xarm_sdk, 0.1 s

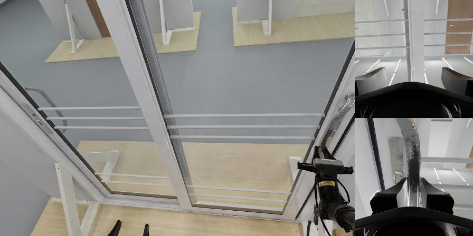R 546 -307 910, 100 -8 4, 8 100 -2, 22. L 188 301 971, 100 1 0, -1 100 3, 86. Camera 3 1 1683, 65 24 -72, 17 -97 -17
right.set_servo_cartesian([545.8, -306.7, 909.8, -26.8, 87.4, -31.2])
right.set_gripper_position(217)
left.set_servo_cartesian([188.1, 301.3, 970.9, 84.8, 88.1, 85.3])
left.set_gripper_position(850)

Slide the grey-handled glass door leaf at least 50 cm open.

right.set_servo_cartesian([543.6, -256.5, 916.4, -4.5, 86.4, -2.3])
right.set_gripper_position(0)
left.set_servo_cartesian([188.2, 301.3, 970.8, 85.1, 88.2, 85.7])
